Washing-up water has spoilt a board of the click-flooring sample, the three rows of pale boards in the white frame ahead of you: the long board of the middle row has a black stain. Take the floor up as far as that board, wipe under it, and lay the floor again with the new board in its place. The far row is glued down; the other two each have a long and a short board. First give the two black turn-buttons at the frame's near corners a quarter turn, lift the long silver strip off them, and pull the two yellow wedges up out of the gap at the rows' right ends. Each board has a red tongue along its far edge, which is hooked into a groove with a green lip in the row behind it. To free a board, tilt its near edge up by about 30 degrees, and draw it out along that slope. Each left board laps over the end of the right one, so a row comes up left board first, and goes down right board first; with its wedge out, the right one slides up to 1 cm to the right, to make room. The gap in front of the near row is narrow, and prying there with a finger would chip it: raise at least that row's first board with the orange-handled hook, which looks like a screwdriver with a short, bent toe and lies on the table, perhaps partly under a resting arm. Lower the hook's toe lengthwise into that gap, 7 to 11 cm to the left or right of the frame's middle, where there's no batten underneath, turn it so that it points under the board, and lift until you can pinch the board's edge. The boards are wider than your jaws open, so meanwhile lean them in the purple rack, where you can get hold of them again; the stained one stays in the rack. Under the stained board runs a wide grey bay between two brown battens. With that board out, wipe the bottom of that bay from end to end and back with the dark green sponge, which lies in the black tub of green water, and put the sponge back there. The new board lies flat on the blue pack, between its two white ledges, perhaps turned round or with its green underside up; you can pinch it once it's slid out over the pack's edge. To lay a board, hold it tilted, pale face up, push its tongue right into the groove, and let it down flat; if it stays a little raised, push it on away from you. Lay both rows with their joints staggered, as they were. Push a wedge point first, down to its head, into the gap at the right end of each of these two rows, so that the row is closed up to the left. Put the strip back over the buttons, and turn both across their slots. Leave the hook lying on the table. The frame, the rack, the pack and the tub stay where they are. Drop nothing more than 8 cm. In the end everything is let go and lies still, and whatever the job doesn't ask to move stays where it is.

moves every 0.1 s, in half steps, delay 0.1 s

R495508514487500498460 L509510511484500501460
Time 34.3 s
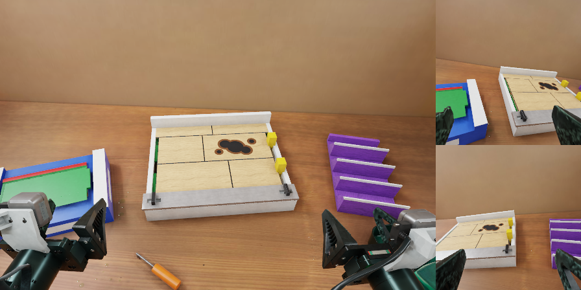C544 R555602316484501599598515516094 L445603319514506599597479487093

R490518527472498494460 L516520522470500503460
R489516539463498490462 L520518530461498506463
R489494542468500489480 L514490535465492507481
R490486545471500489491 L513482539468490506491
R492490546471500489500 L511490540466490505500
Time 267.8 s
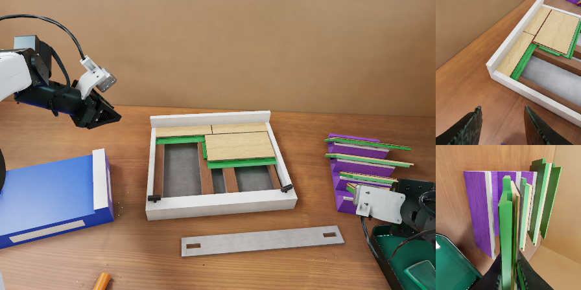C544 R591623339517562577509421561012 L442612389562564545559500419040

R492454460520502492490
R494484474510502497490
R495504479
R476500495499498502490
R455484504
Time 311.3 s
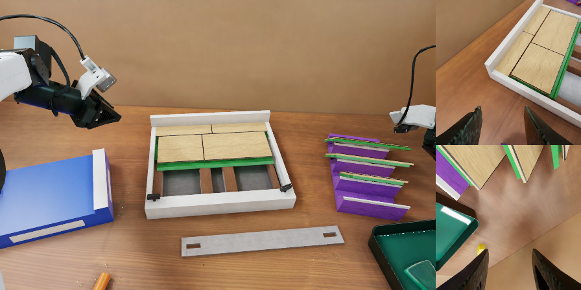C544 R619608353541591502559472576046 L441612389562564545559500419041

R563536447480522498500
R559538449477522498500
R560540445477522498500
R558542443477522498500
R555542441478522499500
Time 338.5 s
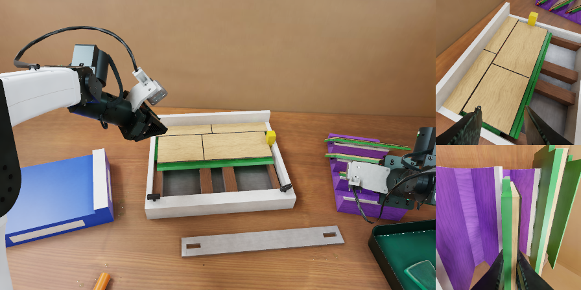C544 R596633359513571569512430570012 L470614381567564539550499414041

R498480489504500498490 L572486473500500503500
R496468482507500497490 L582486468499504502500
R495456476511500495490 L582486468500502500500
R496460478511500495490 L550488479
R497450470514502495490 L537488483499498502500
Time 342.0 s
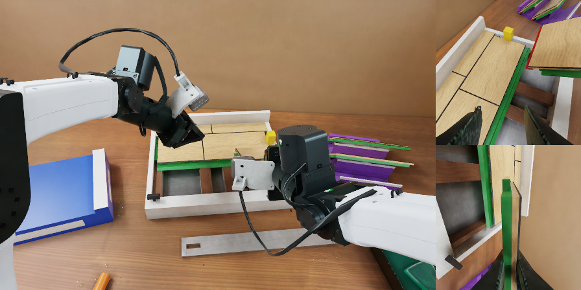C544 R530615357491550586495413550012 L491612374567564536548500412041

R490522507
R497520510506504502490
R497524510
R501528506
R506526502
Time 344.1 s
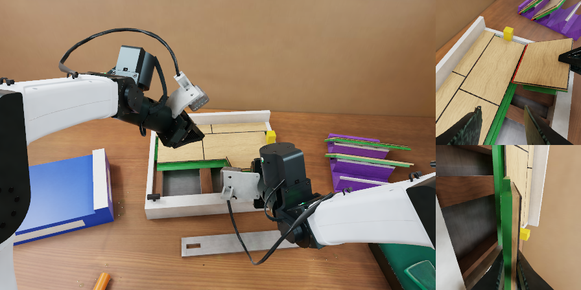C544 R526627361490548587496412548012 L491612374567564536548500412041

R503496502
R502496501
R502496501
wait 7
R500504500498500499490
R501512498
R500518497496500499490
R501526496492500497490
R501532496491500496490
R501538496489500495490
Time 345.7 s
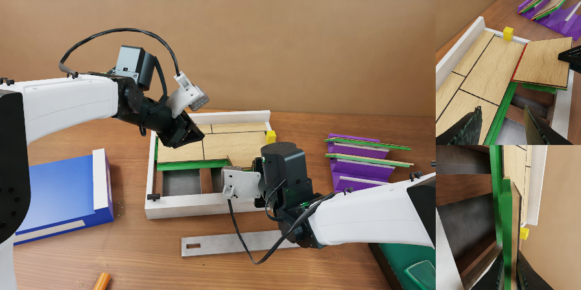C544 R526627362491548587496412547012 L491612373568564536547500412041

R501538496491500496490
R501534496491500496490
R501528496492500497490
R500524497492500497490
R501524496492500497490
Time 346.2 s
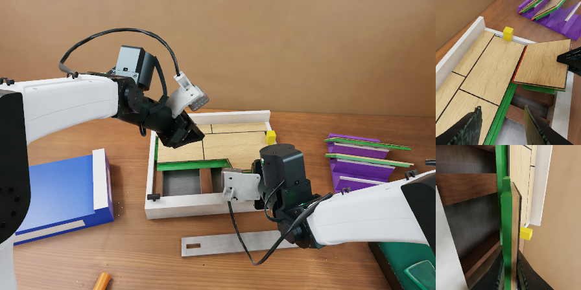C544 R526628362491549587496413549012 L491612373568564536547500412041

R500524497492500497490
R504516501
R508506503
R508504506500500500490
R510504510
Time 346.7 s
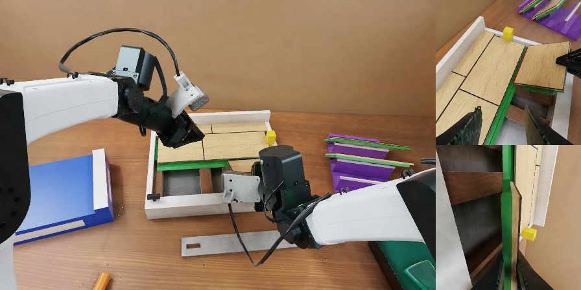C544 R527630361491551586495414550012 L491612373568564536547500412041

R506506512
R499506514503498500490
R495504511
R494502508
R494500505
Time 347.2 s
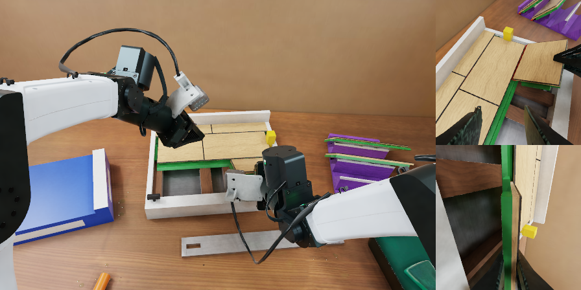C544 R528631363493550586495413549012 L491612373568564536547500412041

R494500505
R495500506
R494500505
R495500504
R496500502
hold
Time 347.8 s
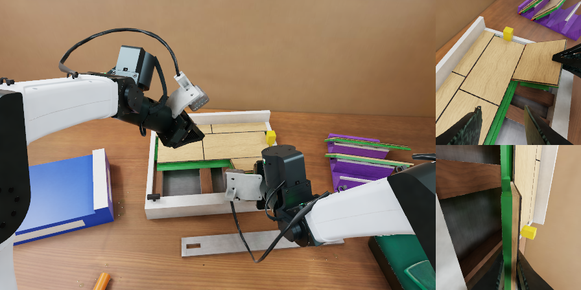C544 R528631363493549587495413549012 L491612373568564536547500412041

hold
R493500500
R488500499
R488502499
R493500500
R495510496515500503490
R496518492526500504490
R495516494520500502529
R494506498507500500529
R494500491496500499520
R492492487490500500500
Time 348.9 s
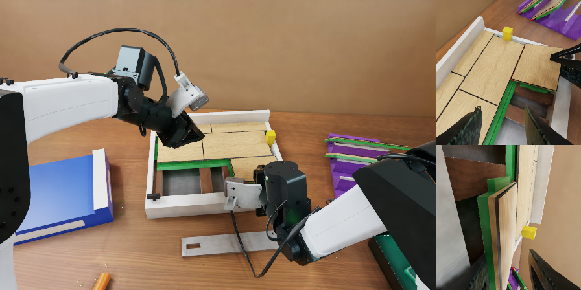C544 R528635363491541591495409541039 L491612373568564536547500412041

R494484478489500502500
R494478471490500503500
R493472465492500504500
R494466464496500505500
R494450471500502507500
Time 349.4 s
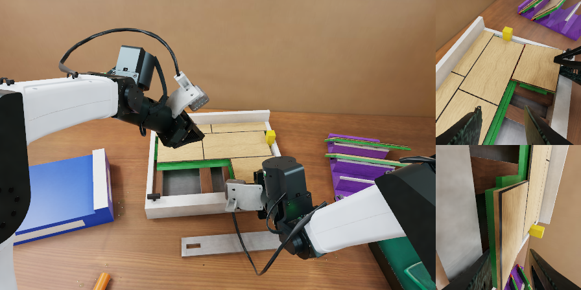C544 R529635360493550587492413549039 L491612373568564536547500412041

R493438475501502506500
R496448482503502507500
R493456493507502507500
R492468497507502507500
R492474497505502506500
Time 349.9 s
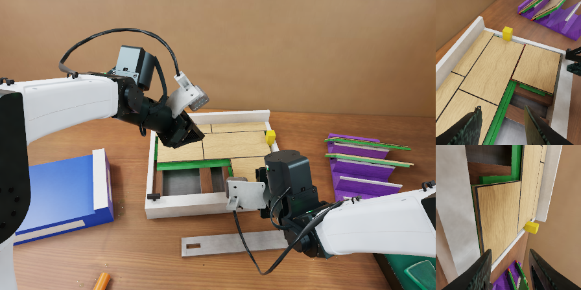C544 R529630357492552585492415552039 L491612373568564536547500412041

R492474497505502506500
R492474497505502506500
R494476498505502506500
R497484498
R501494498
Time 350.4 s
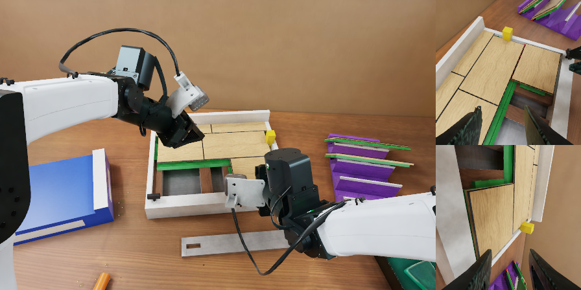C544 R528627357491550586494414550039 L491612373568564536547500412041

hold
hold
hold
hold
hold
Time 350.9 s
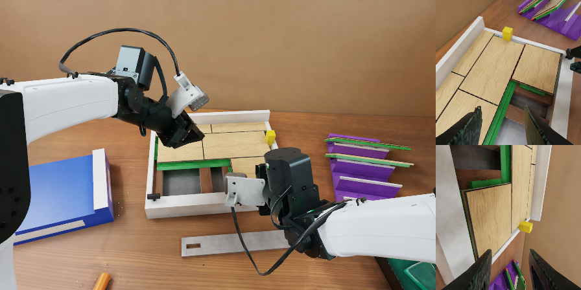C544 R528626357492550586495413550039 L491612373568564536547500412041

R517482500498502499500
R535462503496504499500
R555436510497506500500
R566418521500506503500
R579418520498506503500
R586426518496504502500
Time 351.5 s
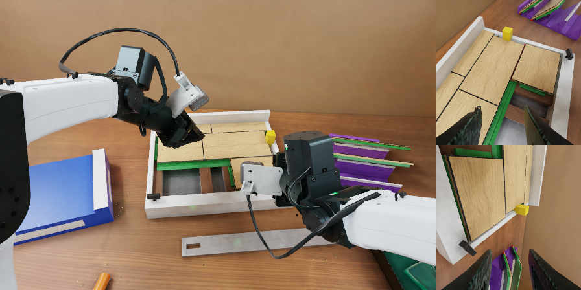C544 R538618356498555584498416555039 L491612373568564536547500412041

R584440517496502502500
R577452516496500502500
R557466514496496502500
R557474514496498502500
R564478514494498501500
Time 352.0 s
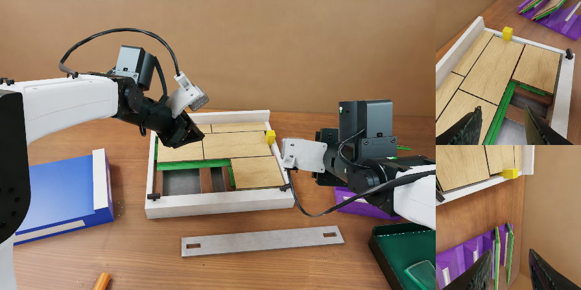C544 R555609358504559581503419559039 L491612373568564536547500412041

R555482513
R559490513494498501500
R565504513492498501500
R557508514492498501500
R558524515490498500500
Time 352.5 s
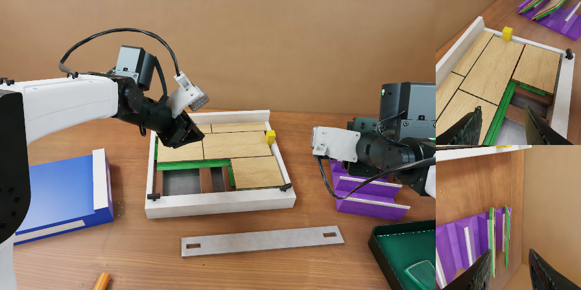C544 R571604359509562578507421561039 L491612373568564536547500412041

R562536513489498502500
R562536513489500502500
R562544513489500502500
R564548514489498502500
R551544512490498503500
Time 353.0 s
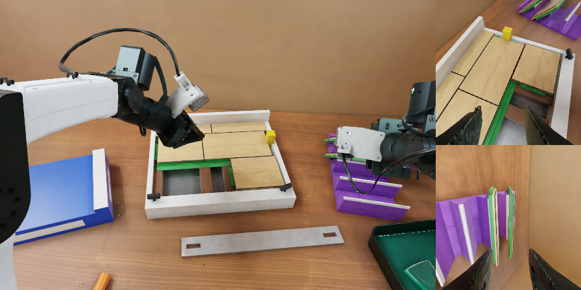C544 R584608360512566574510425565039 L491612373568564536547500412041

R545546513492496501500
R541546515494496501500
R534540515496496502500
R528544516496496502500
R520540520498494503500
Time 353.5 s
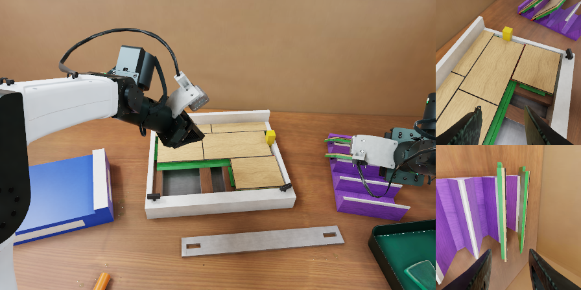C544 R593615361514569571512428568039 L491612373568564536547500412041

R520542520496496502500
R515540521496496502500
R511532523
R509530521
R508528520
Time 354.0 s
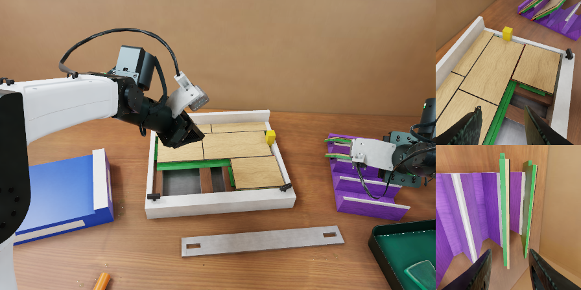C544 R595620364514570570513428569039 L491612373568564536547500412041

R508528520
R506528522
R506528519
R505526514
R505522511
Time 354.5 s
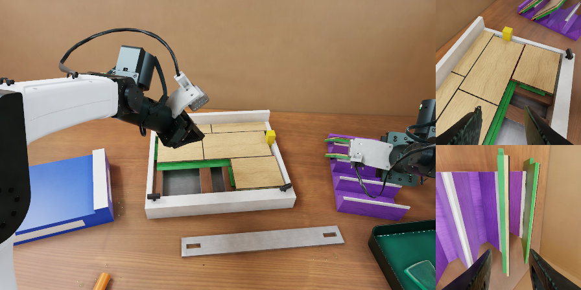C544 R596622366514570570513428569039 L491612373568564536547500412041

R505518511
R503518510
R503518510
R504518508
R501516506
R500508503
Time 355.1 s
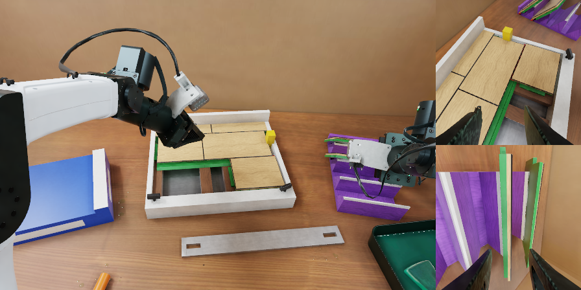C544 R596624367514570570512429569039 L491612373568564536547500412041

hold
hold
hold
hold
hold
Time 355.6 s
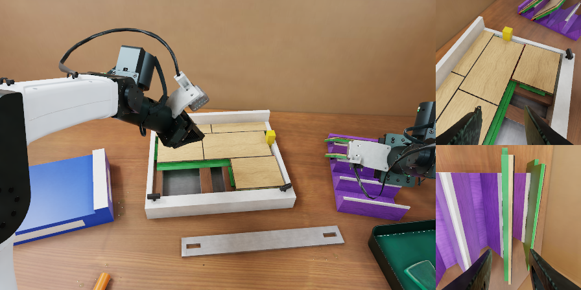C544 R596625367512570570512429569039 L491612373568564536547500412041

R501508508
R503514517
R503520520497498500500
R500520520
R498512513
R496512512
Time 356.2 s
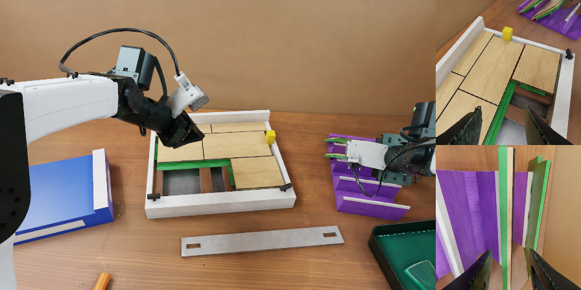C544 R597628371512571569512430570039 L491612373568564536547500412041

R496512512
R498514513
R497516510
R496514509
R495514511
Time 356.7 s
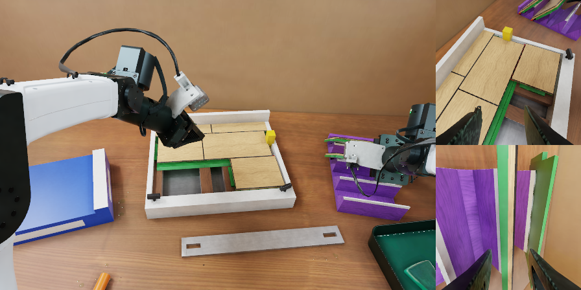C544 R598631373512571569512429570039 L491612373568564536547500412041

R496512509
R496508505
R496504502
R496500502
R496500502
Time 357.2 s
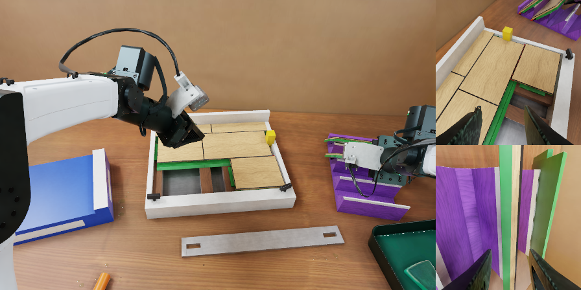C544 R598632374512571569512430570039 L491612373568564536547500412041

R494502501
R496502499
R497502500
R497502500
R497502500
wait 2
R497500500500500500466 L474500498
R498500499500500500466 L446500496
R498502499500500500486 L421500492
R500500500500500500495 L408498490
R500500500500500500495 L415488488507504500500
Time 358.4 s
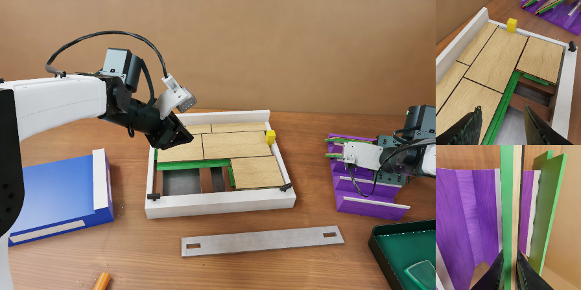C544 R598632374512571569512430570012 L483614373567566535549497413041

R500500500500500500495 L417480484510506500500
L419474483510506500500
L423474486510506500500
R499488494503500500490 L425474488513506499500
R498478489504500498490 L425470490514506501500
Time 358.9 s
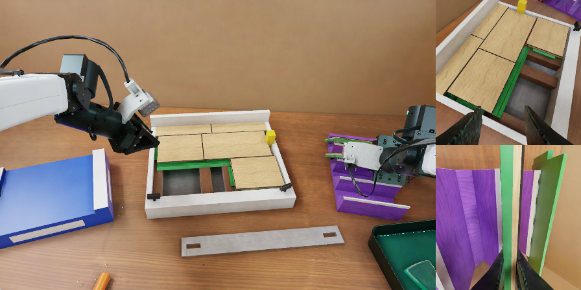C544 R598632374512571569512430570012 L465616371566567534550495414041

R497466483507500497490 L436470493514506501500
R496454478510502497490 L447468498514506501500
R493432465514502495490 L471464506516508499500
R495414456517502493490 L486466509516506499500
R496406455520502492490 L496472509513504499500
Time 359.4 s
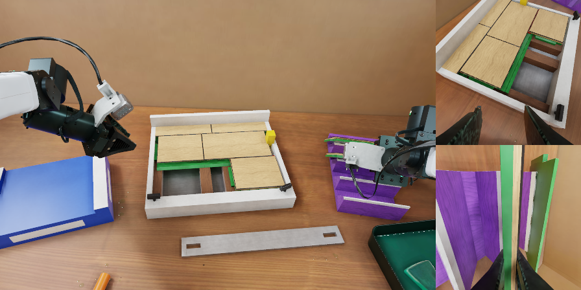C544 R597630372512570570512429569012 L454615368566566534549496413041

R497408456520502492490 L497476508510502500500
R500426463516502495490 L496476509508502499500
R502440467514502495490 L497476508507502500500
R503460475510502497490 L496478509507502500500
R502474480507502497490 L496486505
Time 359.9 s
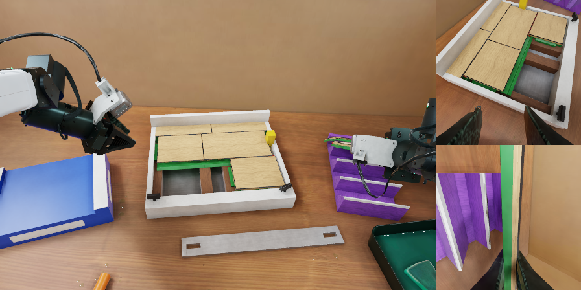C544 R596617366514563577509422562012 L454613369567565535548499412041

R479468482507500497490 L497492500
R452460480507498497490 L498496499
R430452481508496499490 L500496500
R418452480509496501490 L500496500
R425460478508498503490
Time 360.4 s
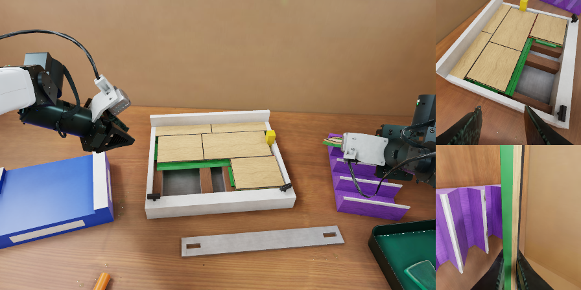C544 R587612365512561579506421560012 L454612370567564536547500412041

R427468474506500502490
R427472474506502502490
R424474475506502502490
R427476474506502502490
R429478475506504502490
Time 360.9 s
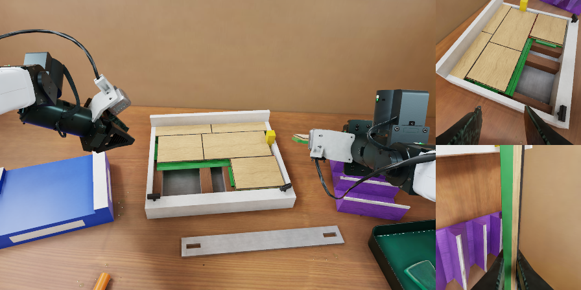C544 R570609364506559580504419559012 L454612370567564536547500412041

R430480477507504500490
R432482475509504501490
R433484476508504503490
R435482477508504503490
R434480482510504503490
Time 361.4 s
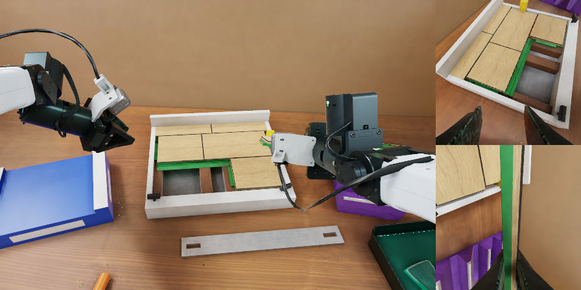C544 R548608361501558581501419558012 L454612370567564536547500412041

R435482485510504503490
R436486486510504503490
R435494487508504503490
R433502491508506503490
R433502493508506503490
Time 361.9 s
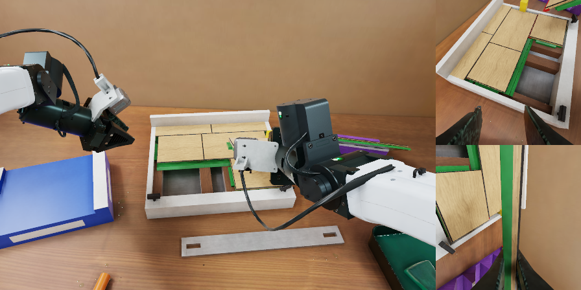C544 R530608358496556583498417556012 L454612370567564536547500412041

R434496496510506503490
R433490501512504504490
R432486502512504504490
R432490502511504505490
R432492502511504505490
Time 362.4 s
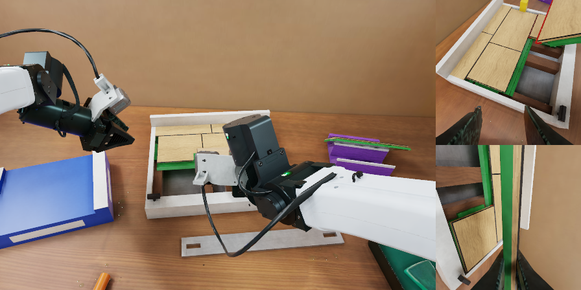C544 R514612355493555583496416555012 L454612370567564536547500412041

R433494503511504505490
R433496503511504505490
R433500503511504505490
R458494504511506505490
R471496506509508504490
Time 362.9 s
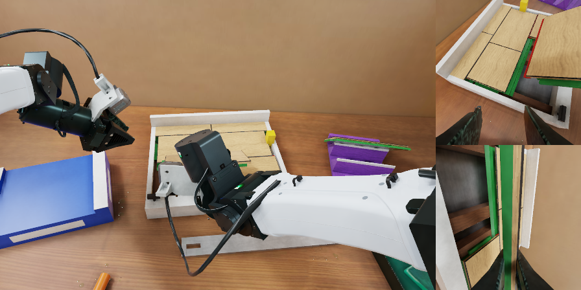C544 R496618354488553584494415552012 L454612370567564536547500412041

R476496510509508504490
R475504517509506504490
R481510516508506503490
R494504515506506502490
R501500516508508503490
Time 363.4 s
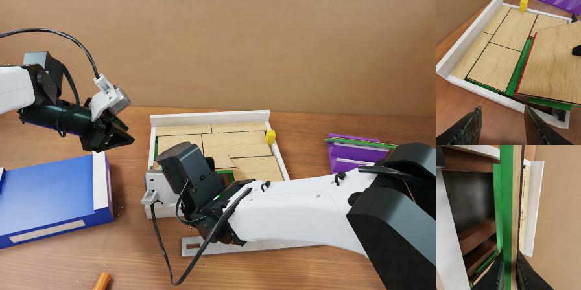C544 R490622354488551585494414551012 L454612370567564536547500412041

R501492518508506506490
R504494518506506505490
R507498517504506501490
R509498519506506502490
R509496521505506504490
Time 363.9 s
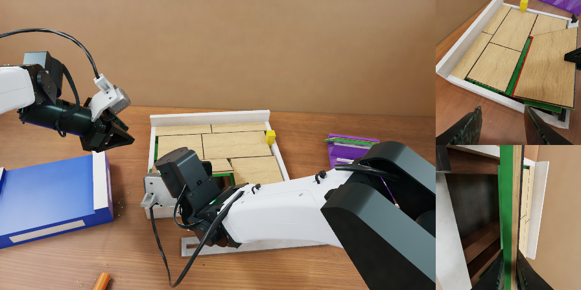C544 R489626356488551585495414551012 L454612370567564536547500412041

R510496520505506504490
R508492516506506502490
R508488516506506502490
R509484514505506504490
R511482513505506504490
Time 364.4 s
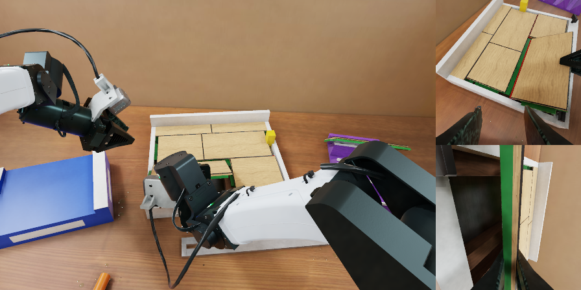C544 R488629356488551585495414551012 L454612370567564536547500412041

R509480514505506504490
R509480514505506504490
R511480513505506504490
R510484510504504501490
R508488506
R503488502
